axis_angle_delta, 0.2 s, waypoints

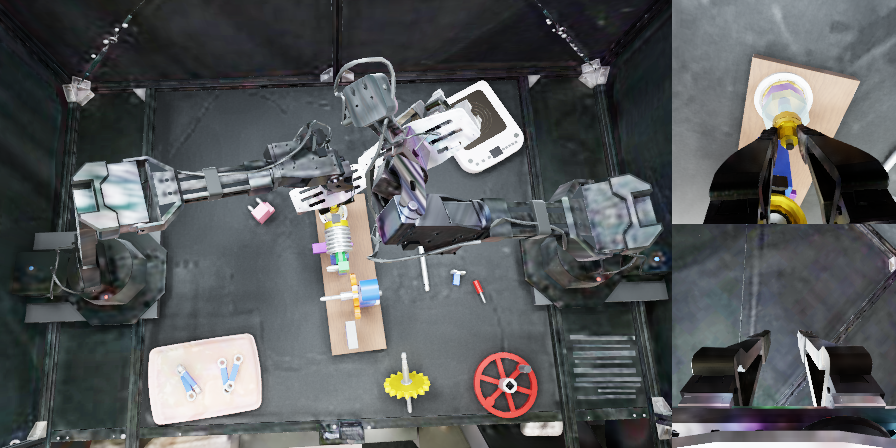R 149 -110 449, 85 -29 -44, -11 72 -68, 23. L 118 20 84, 0 -1 -100, 35 -94 1, 12. Camera -158 24 1053, 23 -1 -97, -4 -100 0

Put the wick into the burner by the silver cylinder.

right position: 0.0 0.0 0.0; rotation: 0.79 -0.34 -0.51 0.1; gripper: 2.4
left position: 0.0 0.0 0.0; rotation: 0.84 0.39 -0.38 0.1; gripper: 3.1
